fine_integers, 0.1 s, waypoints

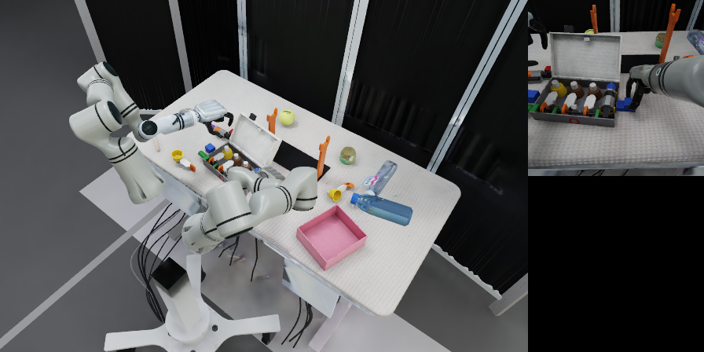R 346 -13 20, -20 57 -80, 98 4 -22, 28, tips -16 97 110, -32 122 134, -29 87 77, -41 86 60, -60 81 54. L 410 207 136, 17 -46 -87, 93 -23 30, 43, tips 19 91 117, 42 125 140, 36 84 80, 49 85 63, 64 81 53. Camera -328 -574 1150, 50 40 -77, 63 -78 0
34582,-1282,1980,-18131,-17697,-3531,2817,-1601,9668,10981,-3247,12156,13426,-2862,8694,7745,-4087,8600,6008,-5990,8093,5437,40992,20697,13573,21310,15581,-1975,4268,1851,9070,11688,4242,12546,14031,3556,8428,8049,4855,8529,6338,6422,8112,5326

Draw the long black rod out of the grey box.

34650,-1491,1949,-18302,-17491,-3526,0,-1629,9626,11047,-3242,12073,13404,-2862,8694,7745,-4087,8600,6008,-5990,8093,5437,37157,23334,10957,21159,16737,-2403,4998,1827,9117,11623,4236,12441,14009,3556,8428,8049,4855,8529,6338,6422,8112,5326
